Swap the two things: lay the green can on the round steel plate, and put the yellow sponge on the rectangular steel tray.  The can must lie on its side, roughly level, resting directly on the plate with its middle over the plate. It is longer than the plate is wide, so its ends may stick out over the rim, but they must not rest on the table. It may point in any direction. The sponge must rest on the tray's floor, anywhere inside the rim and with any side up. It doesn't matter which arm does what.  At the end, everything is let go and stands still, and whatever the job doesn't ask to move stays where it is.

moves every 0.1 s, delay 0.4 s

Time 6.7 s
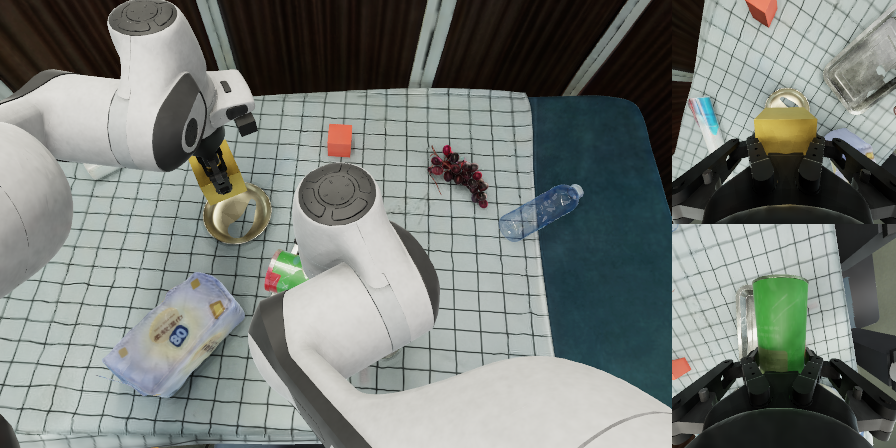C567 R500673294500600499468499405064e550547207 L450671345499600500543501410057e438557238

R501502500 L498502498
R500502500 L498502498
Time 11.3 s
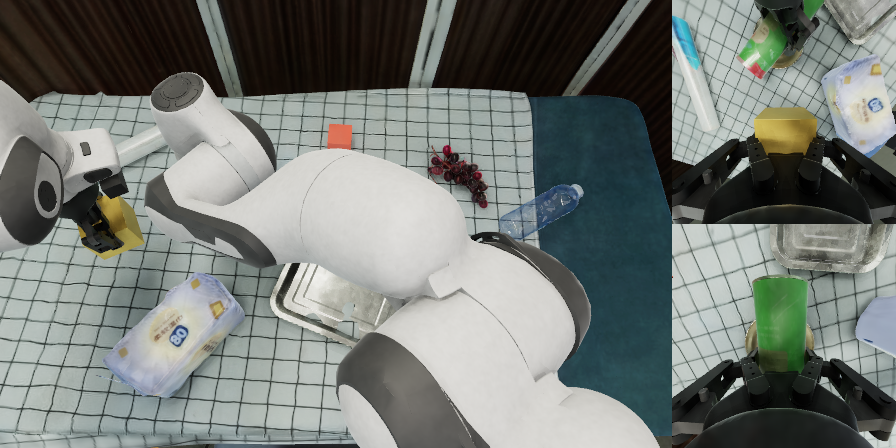C567 R450699342500600500468500405064e526591261 L409670320500600500543500410057e430549219

hold
hold
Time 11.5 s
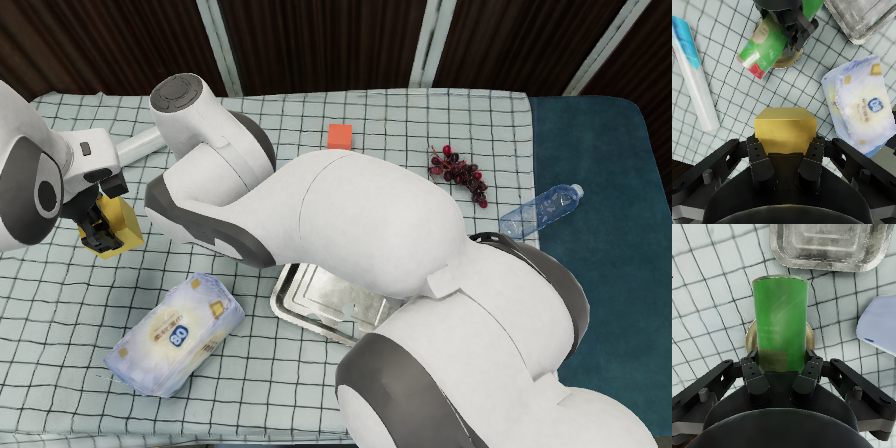C567 R450699342500600500468500405064e526591261 L409670320500600500543500410057e430549219

R501502500
R501505500
R501507500
R501508499
R500506499499500500521
R500504499500500500521
R500501500500500500521
R500500500500500500514
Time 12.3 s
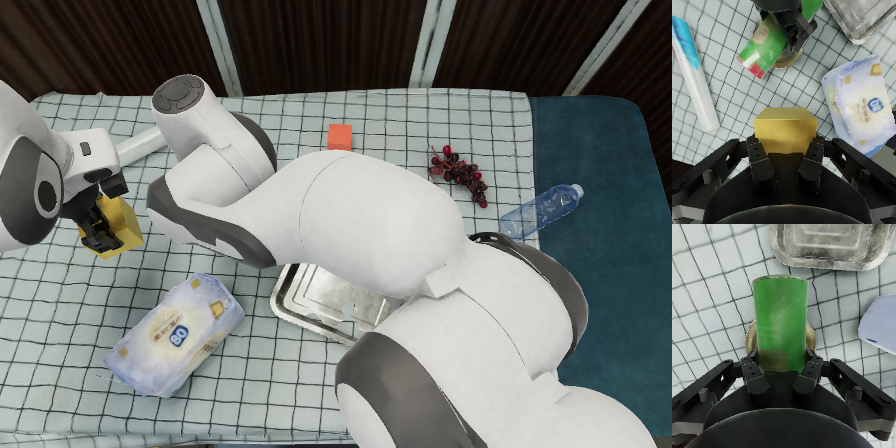C567 R450700343500600500468500405064e526591261 L409670320500600500543500410057e430549219

R501491499500500499506
R501482499
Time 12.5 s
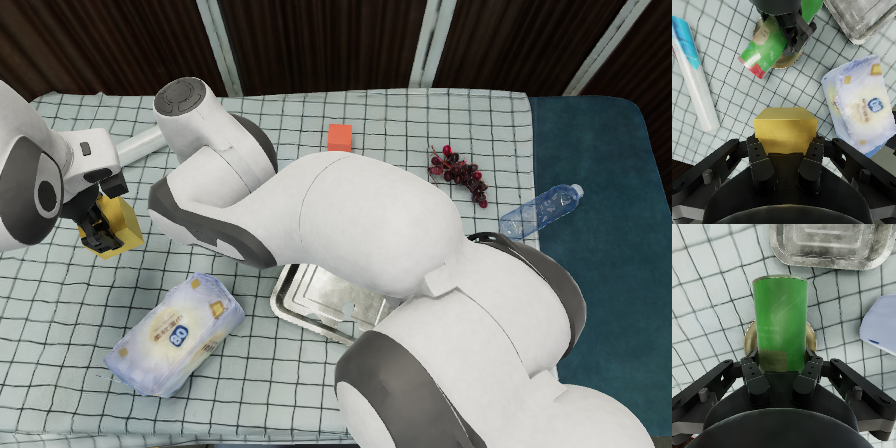C567 R450701342500600500468500405064e526592262 L409670320500600500543500410057e430549219

R501460498
R503440496
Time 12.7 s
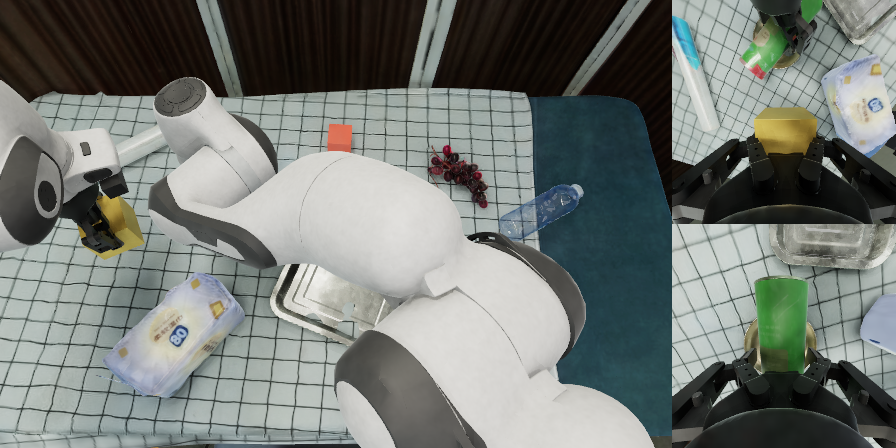C567 R450701343500600500468500405080e526592262 L409670320500600500543500410057e430549219

R510427494
R517422493497500499500
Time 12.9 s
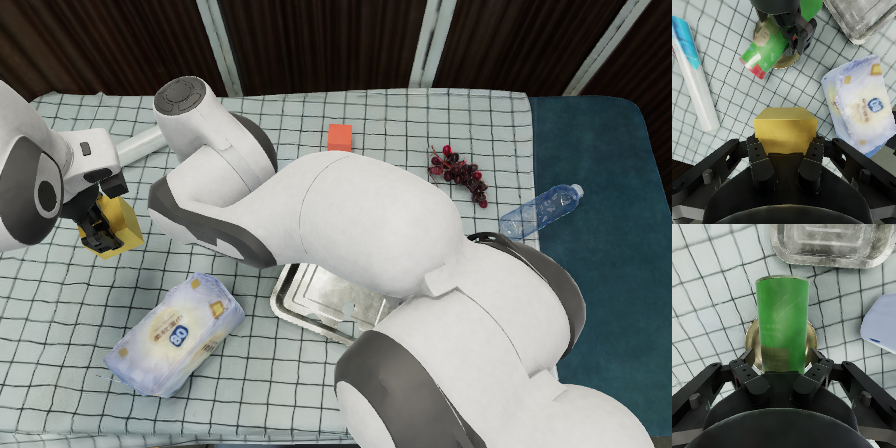C567 R450700343499600501468500405085e526592262 L409670320500600500543500410057e430549219

R532434494496499499500 L511500498
R546449497495499500500 L522500496
